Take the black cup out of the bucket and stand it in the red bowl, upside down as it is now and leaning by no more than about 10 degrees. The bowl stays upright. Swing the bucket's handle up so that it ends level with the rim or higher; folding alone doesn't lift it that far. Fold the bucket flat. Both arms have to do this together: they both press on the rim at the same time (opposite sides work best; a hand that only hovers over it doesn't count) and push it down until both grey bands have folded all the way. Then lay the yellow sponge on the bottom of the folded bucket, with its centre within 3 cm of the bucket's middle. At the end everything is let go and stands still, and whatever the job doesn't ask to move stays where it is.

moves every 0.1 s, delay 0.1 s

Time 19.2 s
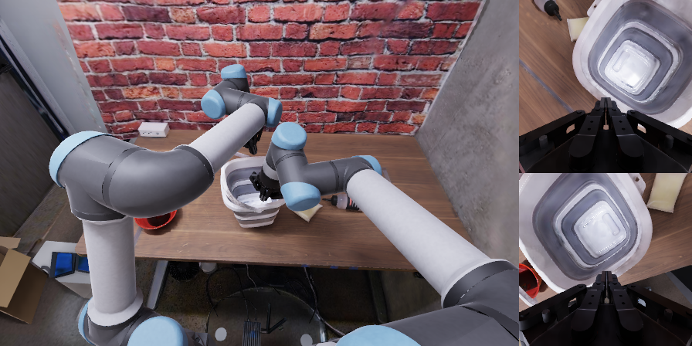C547 R503664383481597514587523456001 L495663438519597485427504432001

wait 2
R501506498 L501505498
R502512497 L502510496
R501512497 L503511496
R501509499 L502508498
R500508500 L501506499
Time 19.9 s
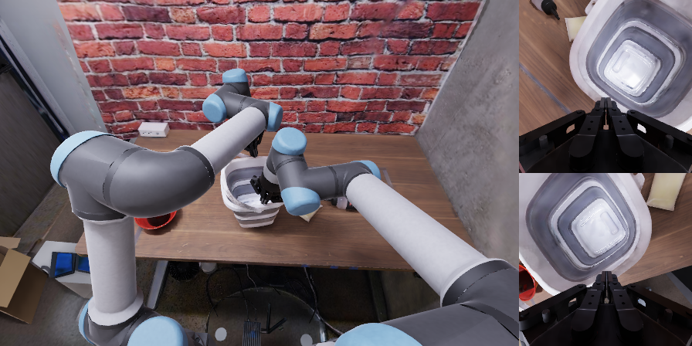C547 R504667382481597514587523456001 L496667437519597485427504432001

R500508500 L500506499
R500506500 L500506500
R501505500 L500506500
R501506499 L500507500
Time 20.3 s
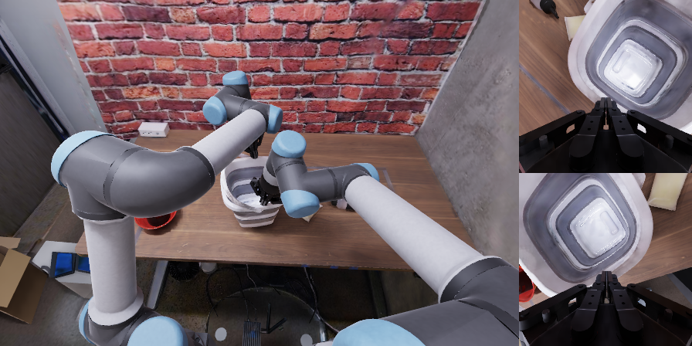C547 R504669383481597515587524456001 L496668437519597485427504432001

R501509499 L500509500
R501511499 L499512500
R502515499 L499516500
R502517499 L499518499
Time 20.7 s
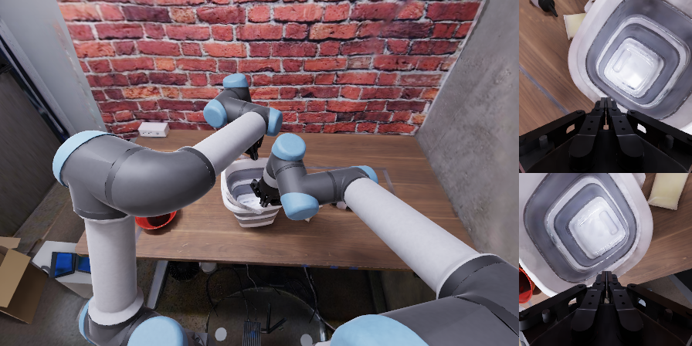C547 R504671383481597515587524456001 L496671437519597486427504432001

R502514499 L499514499
R501514499 L499514499
R501515499 L499516500
R501519499 L500520500
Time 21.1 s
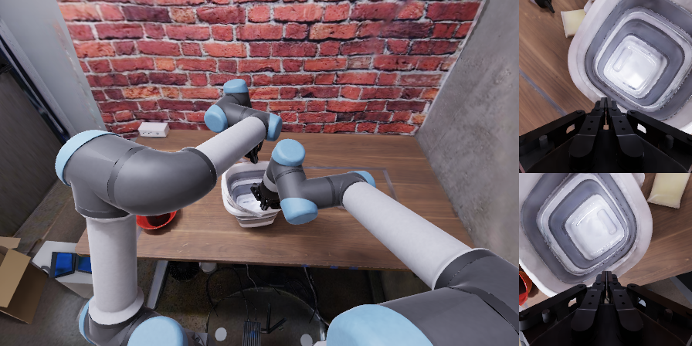C547 R504676383481597515587524456001 L496676437519597485427504432001

R501514499 L500516500
R501515500 L499515500
R501516500 L499516500
R501519500 L499520500
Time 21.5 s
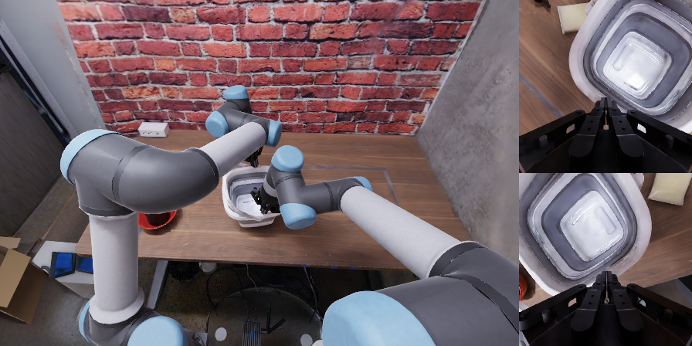C547 R504681382481597514587524456001 L496681437519597485427504432001

R501514500 L500516500
R501514500 L499515499
R501514500 L499515499
R500513500 L499514499
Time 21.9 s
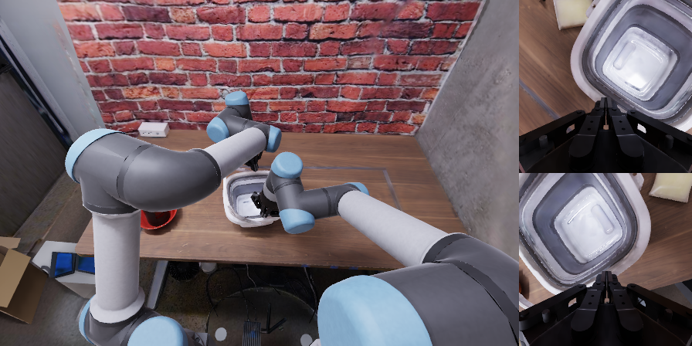C547 R504687382481597514587524456001 L496687437519597485427504432001

R501511500 L500513500
R501510500 L500512500
R501508500 L499510500
R501508500 L499509499
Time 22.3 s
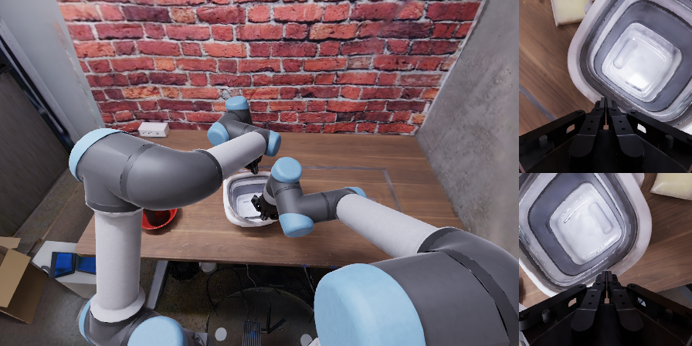C547 R504691382481597515587524456001 L496690437519597486427504432001

R501508500 L499509499
R501510499 L499511499
R501509499 L499510500
R501506499 L499508499
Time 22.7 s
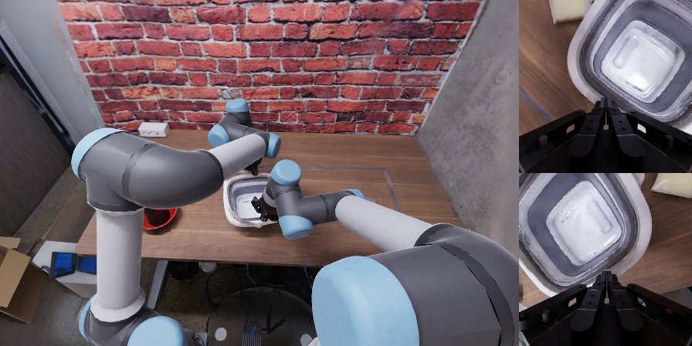C547 R504693382481597515587524456001 L496693437519597486427504432001

R501506500 L499507499
R501506500 L499507499
R501508500 L499508499
R501506499 L499508499
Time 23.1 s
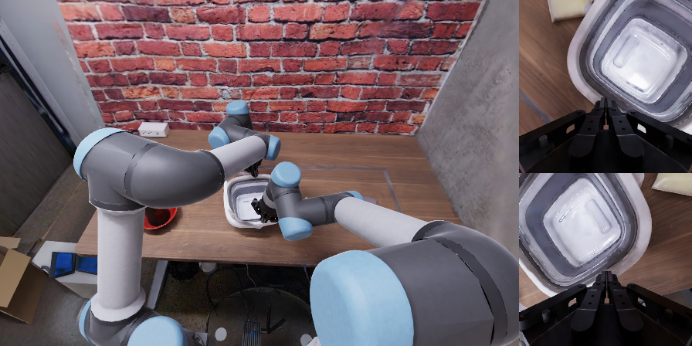C547 R504695383481597515587524456001 L496695437519597486427504432001

R501506499 L499508499
R501505499 L499507500
R501506500 L500506500
R500505500 L500505500
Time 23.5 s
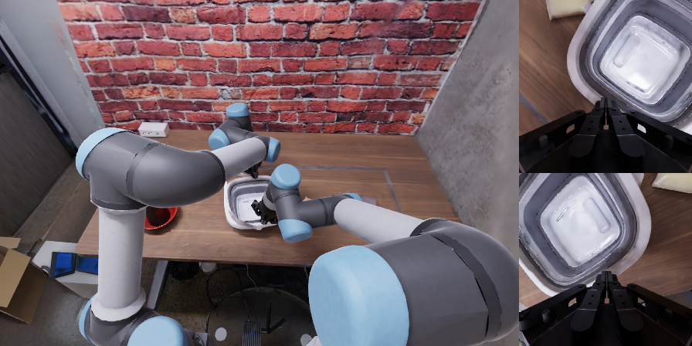C547 R504697382481597514587524456001 L496697437519597485427504432001

R500505500 L499505499
R500504500 L499505499
R501505500 L499505499
R500505500 L500506500
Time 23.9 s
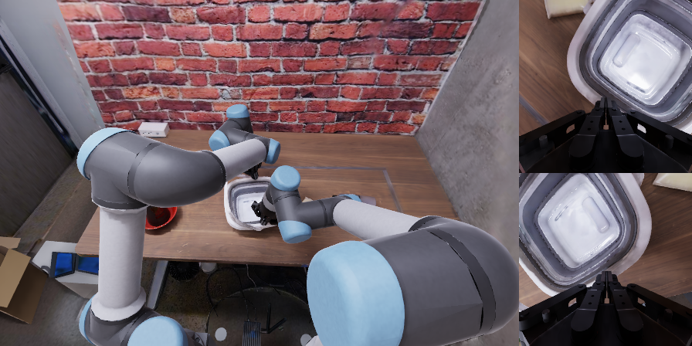C547 R504699382481597514587524456001 L496698437519597485427504432001

R500505500 L500506500
R500504500 L500506500
R501505500 L500506500
R500505500 L500506499
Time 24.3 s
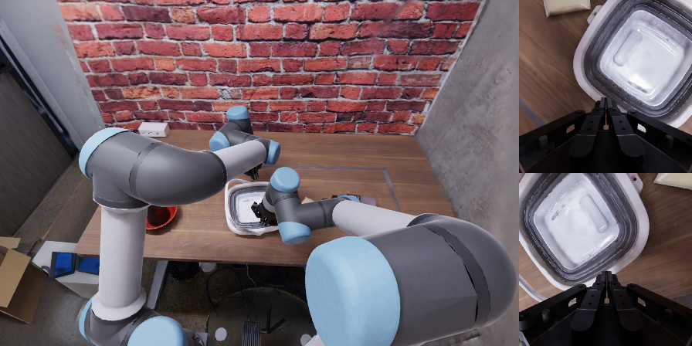C547 R504700382481597514587524456001 L496700437519597485427504432001

R500505500 L500506499
R500505500 L500506499
R500504500 L500505500
R500503500 L500503500
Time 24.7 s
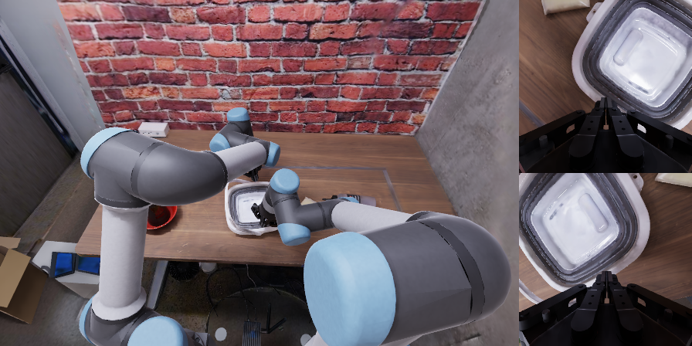C547 R503702382481597514587524456001 L496702437519597485427504432001

L500502500
R500502500 L500502500
R500502500 L500503500
R500500500 L500500500
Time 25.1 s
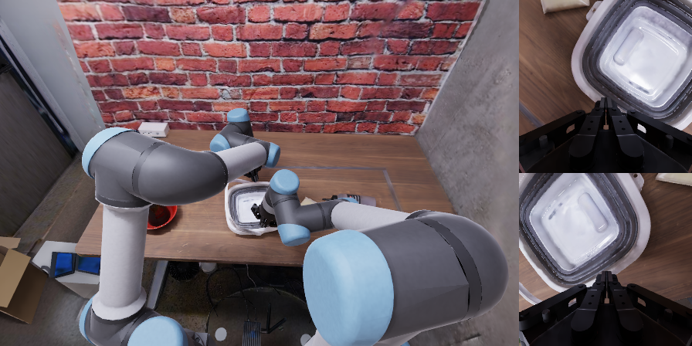C547 R503703382481597514587524456001 L496702437519597485427504432001

R500500500
hold
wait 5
R505490503500501500514 L500488500
R511481506499501499505 L500477500
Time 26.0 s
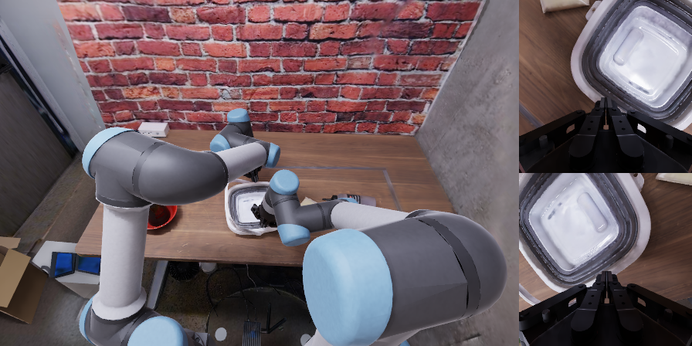C547 R503703382481597514587523456001 L496702437519597485427504432001

R530472518497504497526 L492456502500500500514
R546471527495506495514 L483442504
R562481536494509493540 L460443509501500500531
R567493538493510493532 L443454513501500500519
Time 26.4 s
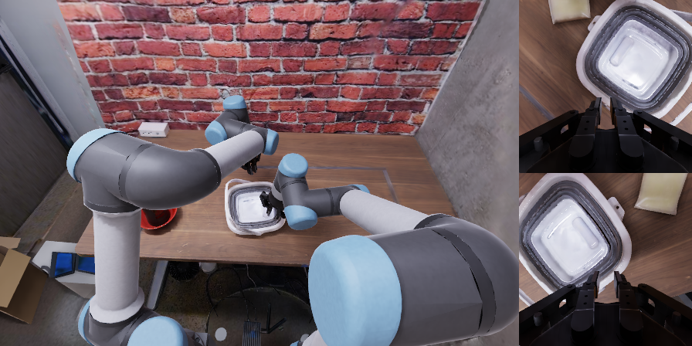C547 R515694389486598511585517450024 L492687437519597485427503432015

R571503540492511492540 L429465515501500500540
R571506540492512492539 L428467516500500500529
R560519533494509494532 L434472514500500500540
R548530527496506496519 L440474513500500500531
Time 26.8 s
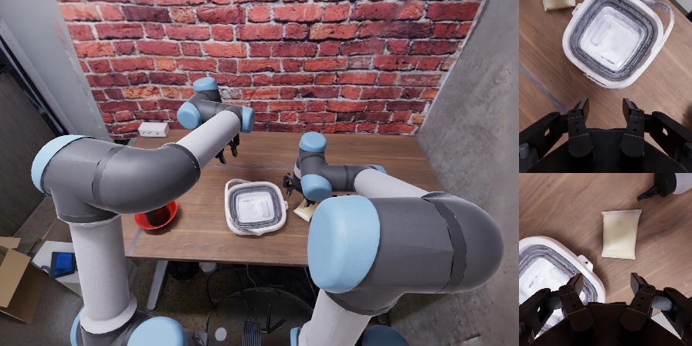C547 R539695404497600503578504438073 L468674441519597485427504432053

R529531516498502498506 L457483509500500500525
R519524511 L469488507500500500513
R508513505 L487496503500500500507
R504506502 L494499501
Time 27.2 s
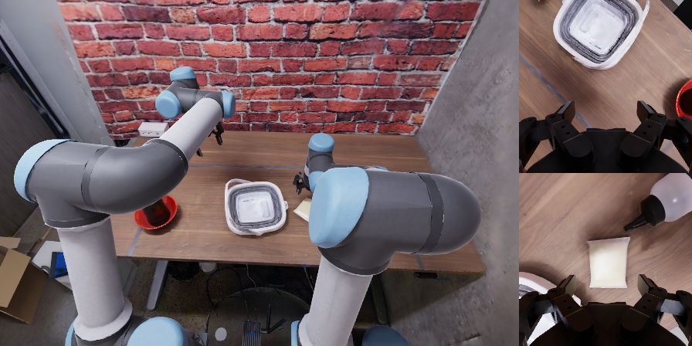C547 R549704411500600501576500435085 L453667444519597485427504432084

hold
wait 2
R501511500
R501521500499501500500
R501531500
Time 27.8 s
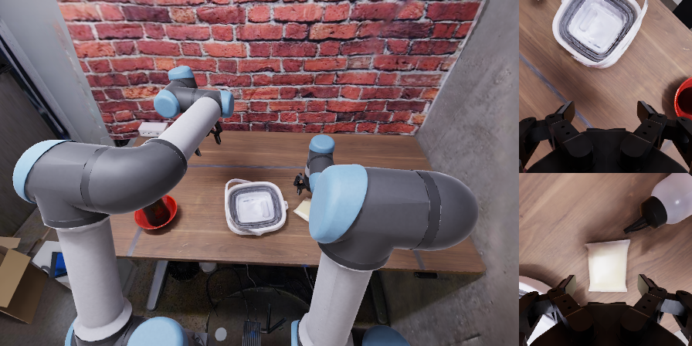C547 R549707411500600501576500435085 L453667444519597485427504432085

R501534500
R501531499
R501525499
R501513499
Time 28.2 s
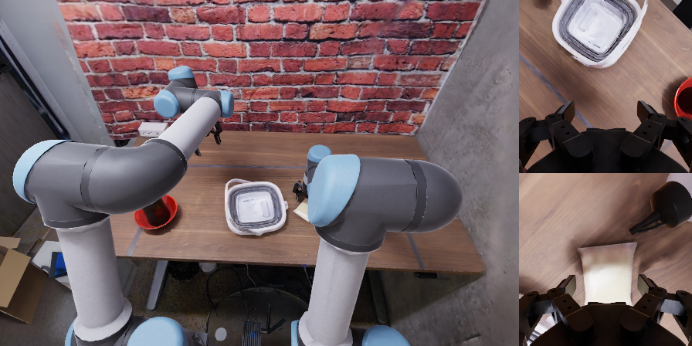C547 R550718411500600500575500434085 L453667444519597485427504432085

R500507499
R500502499500500500460
R500501499500500500460
R501501500500500500460
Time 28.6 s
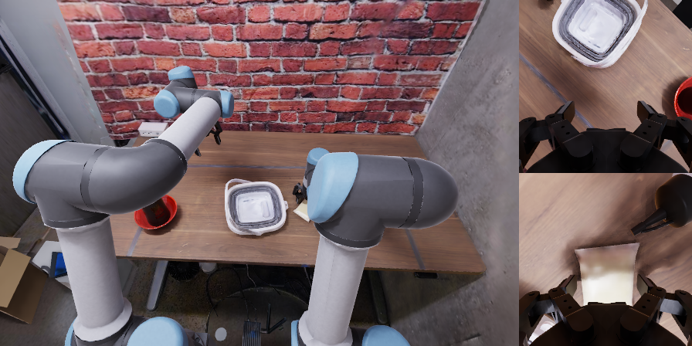C547 R550720411500600500575500434075 L453667444519597485427504432085

R500501500500500500460
R500501500500500500460
R500500500500500500460
R500500500500500500460
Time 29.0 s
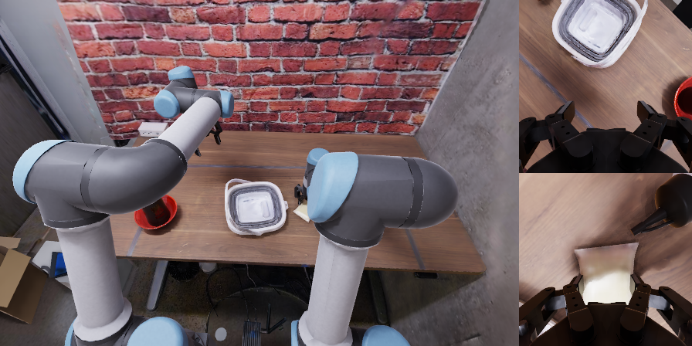C547 R550720411500600500575500434058 L453667444519597485427504432085

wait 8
R500490500
R500480500500501500490
R500457500
R500441501500503500490
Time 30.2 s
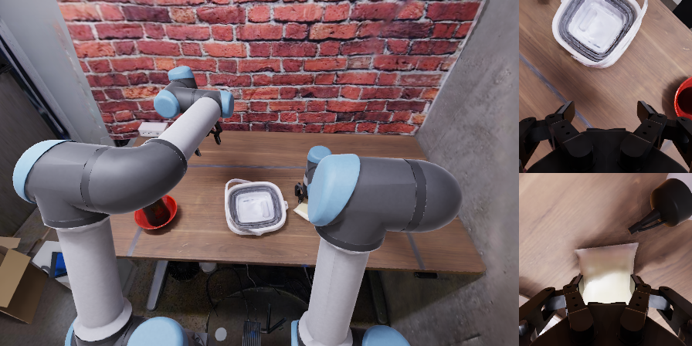C547 R550716410500600500575500434058 L453668444519597485427504432085

R485435501501508500490
R470440502501513500490
R446464502501520500490
R434482502500524500490
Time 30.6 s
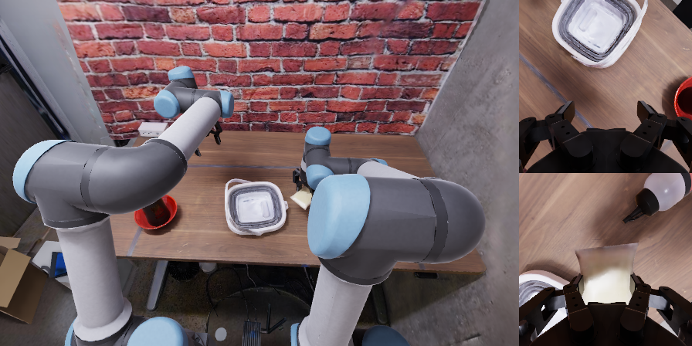C547 R543696410500600500567500426058 L453668444519597485427504432085

R424498501500527500490
R424499501500526500490
R424501502501526500490
R425501502500526500490
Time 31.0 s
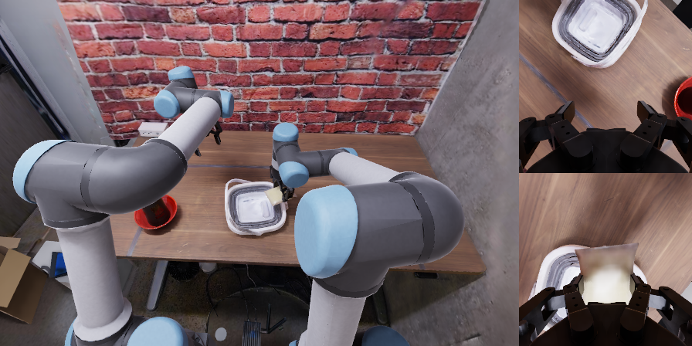C547 R513694410500600500536500407058 L453668444519597485427504432085

R437511501500522500490
R450520501500518500490
R473525500500509500490
R487521501500504500490
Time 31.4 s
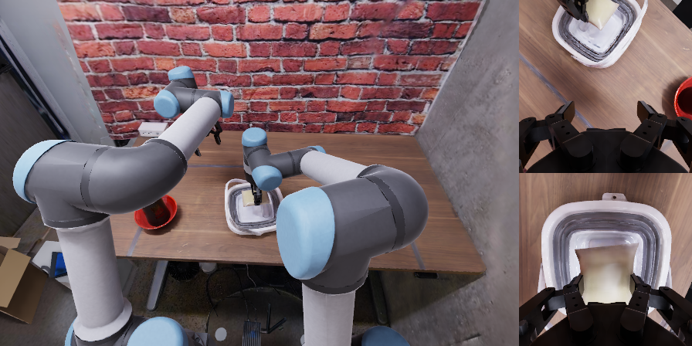C547 R495698409500600500515500401058 L453668444519597485427504432085

R498512501
R499505500
hold
hold
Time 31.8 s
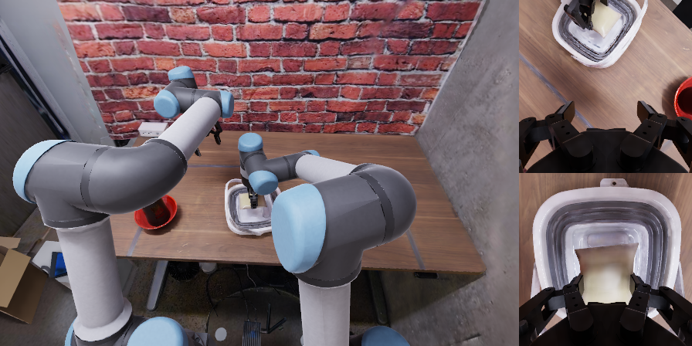C547 R494702409500600500513500401058 L453668444519597485427504432085

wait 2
R500510500
R500520500
R500528500
R500528500
R500526499
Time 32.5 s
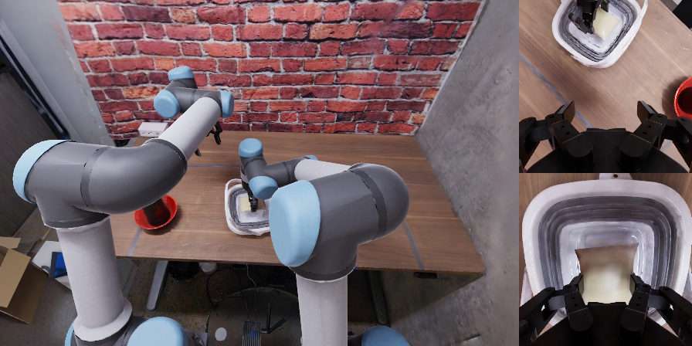C547 R494710409500600500513500401058 L453668444519597485427504432085

R500523499
R500514499
R500506499
R500501499500499500524
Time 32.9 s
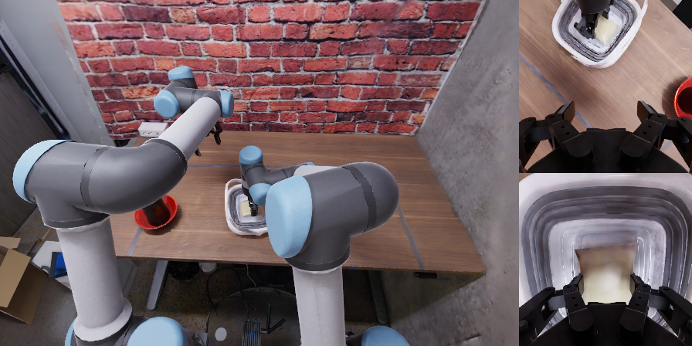C547 R494716409500600500513500401058 L453668444519597485427504432085

R500501499500499500524
R500501499500500500524
R500501499500500500516
hold
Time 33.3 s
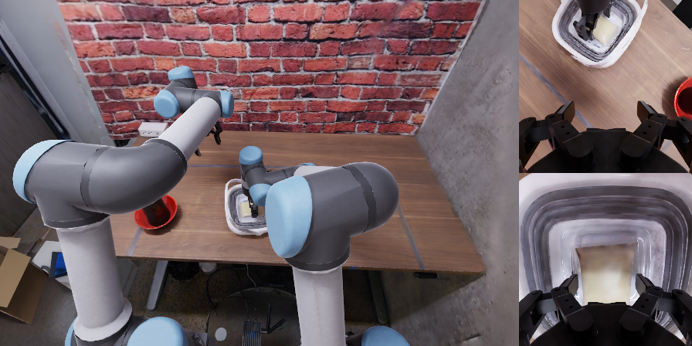C547 R494716409500600500513500401080 L453668444519597485427504432085

hold
hold
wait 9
R500491500
R500482500
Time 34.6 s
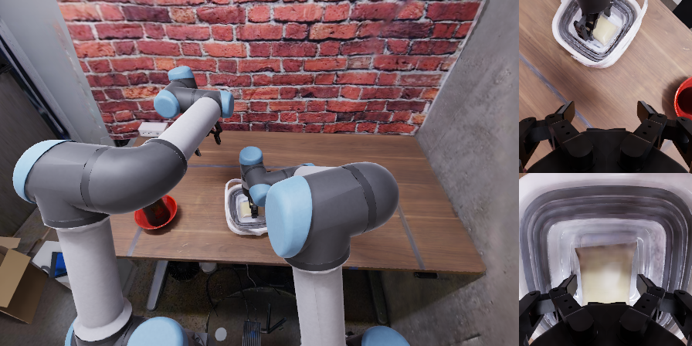C547 R494716409500600500514500401082 L453668444519597485427504432085

R500461501
R500447501
R500441502
R500445501
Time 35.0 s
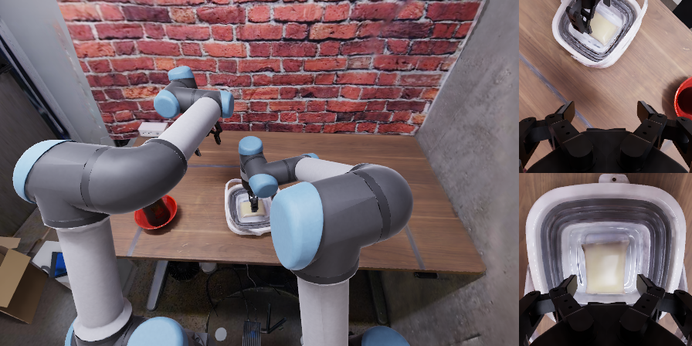C547 R494700409500600500514500401082 L453668444519597485427504432085

R500459502
R500470501
R500486501
R500492501
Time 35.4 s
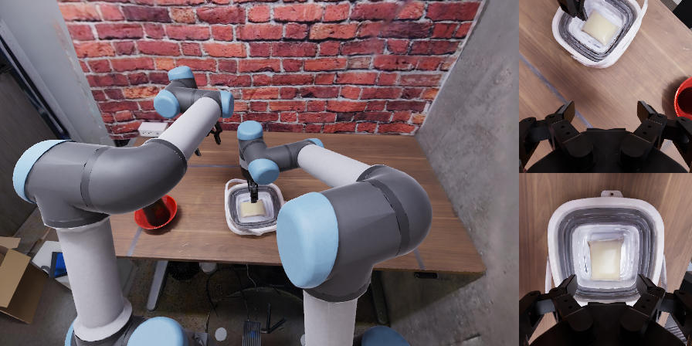C547 R494690409500600500514500401082 L453668444519597485427504432085

R500496501
R500497501
R500498501
hold
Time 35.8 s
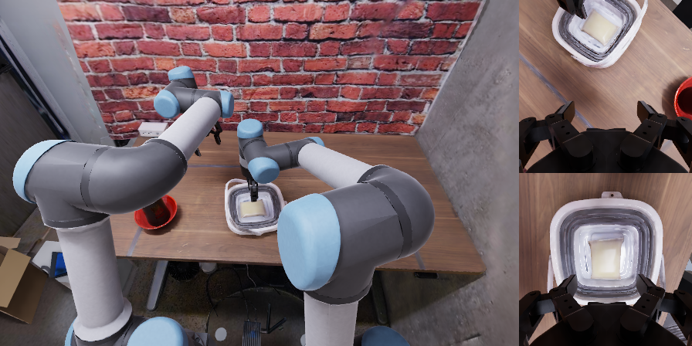C547 R494689409500600500514500401082 L453668444519597485427504432085

hold
hold
hold
hold
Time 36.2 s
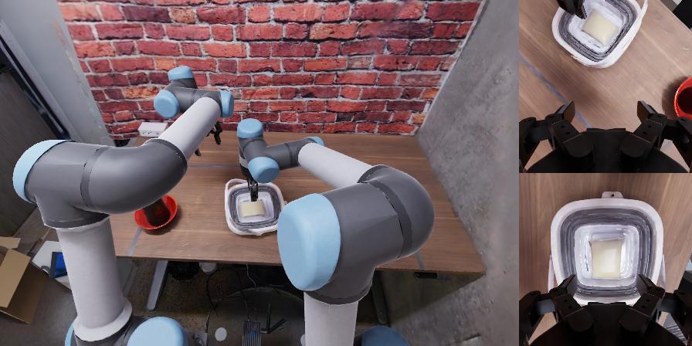C547 R494689409500600500514500401082 L453668444519597485427504432085

hold
hold
hold
hold
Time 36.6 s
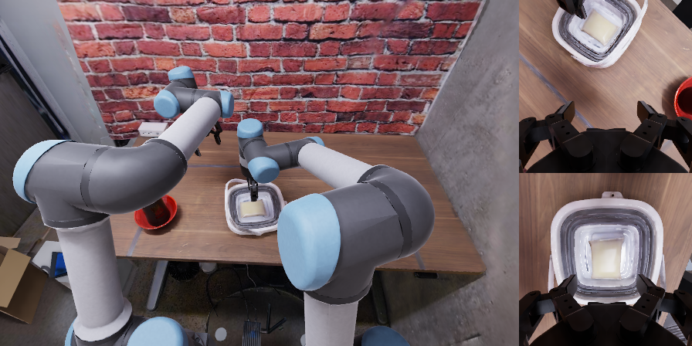C547 R494689409500600500514500401082 L453668444519597485427504432085

hold
hold
hold
hold
